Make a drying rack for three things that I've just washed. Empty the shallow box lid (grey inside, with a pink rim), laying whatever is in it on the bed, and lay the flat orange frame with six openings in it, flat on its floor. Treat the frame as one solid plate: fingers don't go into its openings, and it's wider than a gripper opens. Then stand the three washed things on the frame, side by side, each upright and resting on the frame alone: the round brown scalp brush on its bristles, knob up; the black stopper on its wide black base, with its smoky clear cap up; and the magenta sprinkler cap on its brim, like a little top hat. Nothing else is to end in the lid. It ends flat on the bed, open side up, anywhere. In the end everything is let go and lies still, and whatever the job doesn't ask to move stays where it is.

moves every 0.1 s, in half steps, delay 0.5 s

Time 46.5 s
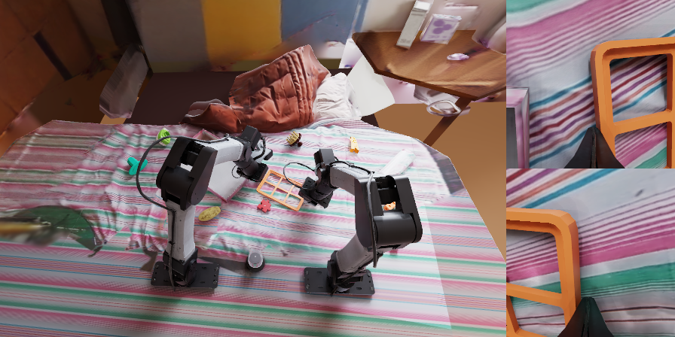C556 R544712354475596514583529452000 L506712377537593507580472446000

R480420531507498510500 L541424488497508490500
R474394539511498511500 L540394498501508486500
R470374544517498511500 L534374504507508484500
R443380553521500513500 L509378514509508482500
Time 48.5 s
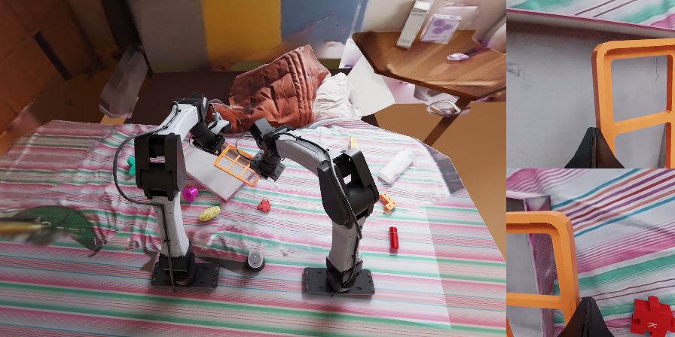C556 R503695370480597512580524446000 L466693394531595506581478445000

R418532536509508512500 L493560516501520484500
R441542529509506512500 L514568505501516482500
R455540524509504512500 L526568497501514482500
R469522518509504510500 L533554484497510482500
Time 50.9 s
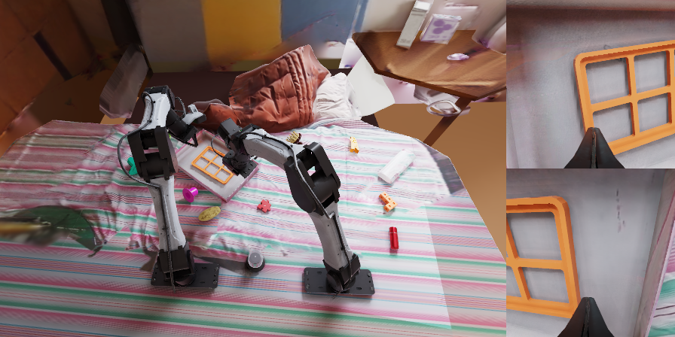C556 R482701377479596515576526440000 L443696407538592500572471437000

L500490502
R500506498 L500490504
R500506498 L500490502
R500504498 L500492502
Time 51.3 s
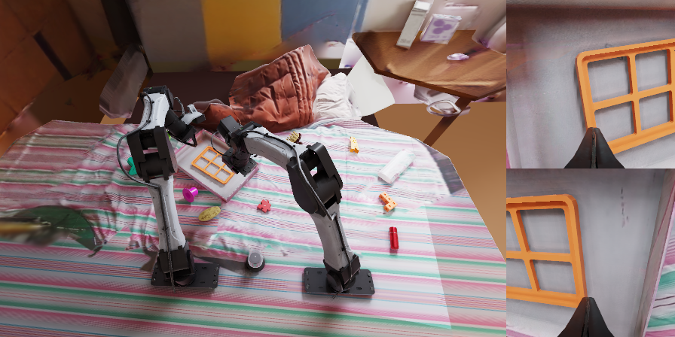C556 R481696378476596517575529441000 L442696407539592501571471436000

R500504498 L500492502
R500504498 L500492502
R500504498 L500492502
R500504498 L500494500
R500504498 L500494500
R500504500 L500496500
R500504498
R500504498
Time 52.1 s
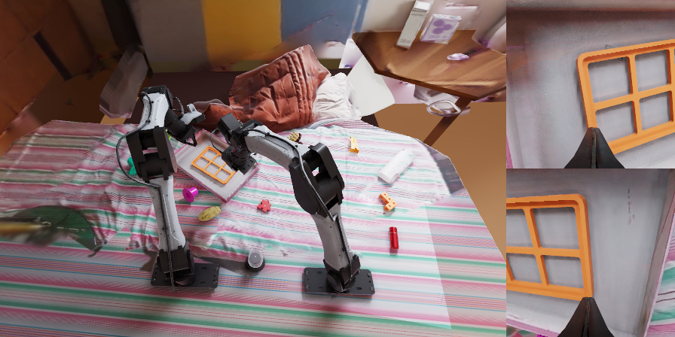C556 R481694378476595518575530441000 L442696407539592502571471435000

hold
R500504500
R500504500
R500504500
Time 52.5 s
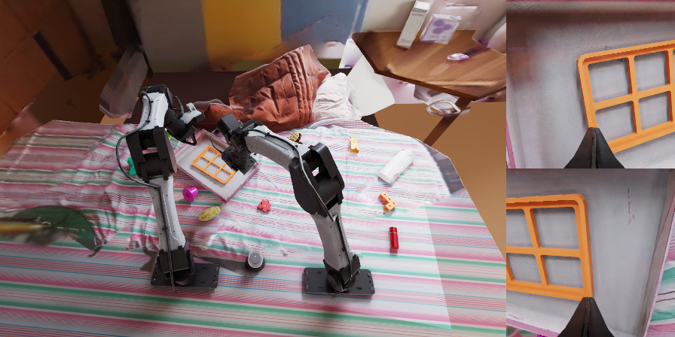C556 R481694378476595518575530441000 L442695408539592502571472435000

L499496472500500504514
L495494444502500508513
L490490388503498520540
L480490351506498530540
L475494323504496538540
L469500319504494542536
L469512323498494538523
L467520329496494532507
L474542385491496522500
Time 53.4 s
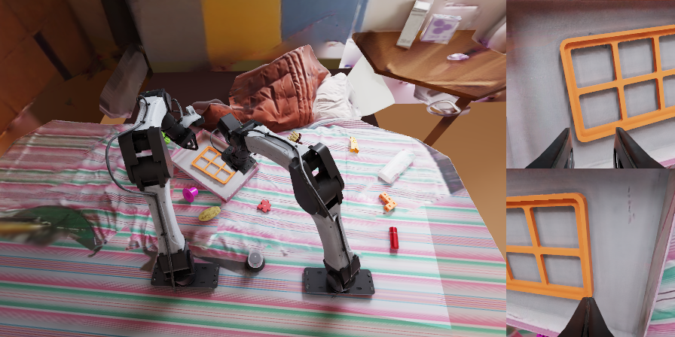C556 R481694378476595518575530441000 L443691398535593509572479434039

L481560435491498514500
L488562469486500509500
L490552470484500507500
L491536478486500505500
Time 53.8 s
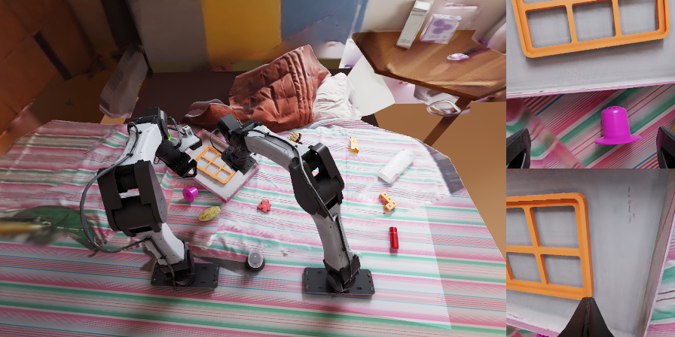C556 R481694378476595518575530441000 L441686370519597517575497434084

L493534480488502505500
L493534480488502505500
L493534480488500505500
L493528484490500505500
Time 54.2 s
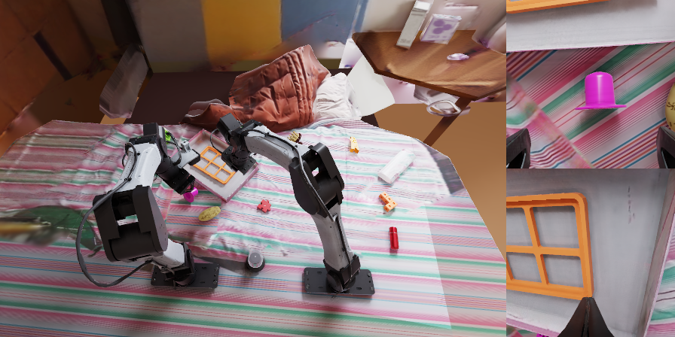C556 R481694378476595518575530441000 L439688361513597519576503435084

L496520492492500502500
L498514496494500500500
L500508498
hold
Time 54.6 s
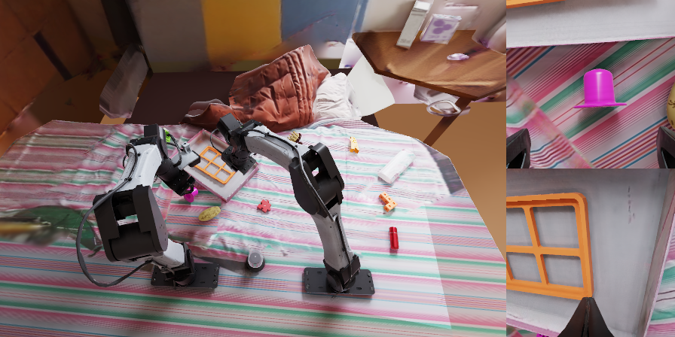C556 R481694378476595518575530441000 L439690360512598518576503435084

hold
hold
L502522496500498500500
L504544494500494500500
